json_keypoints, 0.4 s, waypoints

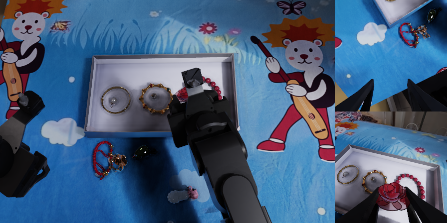R 600 -45 86, 81 31 -50, 36 -93 1, 37. L 452 202 121, 23 -12 -97, -49 -87 0, 52. Camera 292 -60 681, 42 7 -90, 6 -100 -5
{"right": {"points": [502.4, -82.4, 145.3, 589.4, -18.5, 85.6, 610.2, -72.2, 86.2]}, "left": {"points": [424.7, 217.0, 237.2, 434.5, 170.9, 121.1, 469.7, 233.7, 121.5]}}

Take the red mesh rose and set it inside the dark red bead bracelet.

{"right": {"points": [539.9, -81.5, 152.1, 630.4, -36.1, 82.2, 641.3, -89.3, 82.9]}, "left": {"points": [423.5, 216.5, 235.8, 432.9, 170.3, 119.8, 468.2, 233.1, 120.0]}}
